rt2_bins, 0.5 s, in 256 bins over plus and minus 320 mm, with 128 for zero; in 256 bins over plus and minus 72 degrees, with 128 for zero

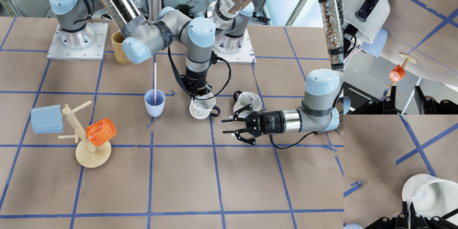R 375 158 85, 4 6 -100, 49 87 7, 5. L 540 248 149, -3 -96 -27, 87 11 -47, 32. Camera 872 21 804, -50 6 -87, 2 100 6

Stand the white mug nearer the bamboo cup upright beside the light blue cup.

0 128 128 128 128 128 128 255 128 129 128 128 128 128 163
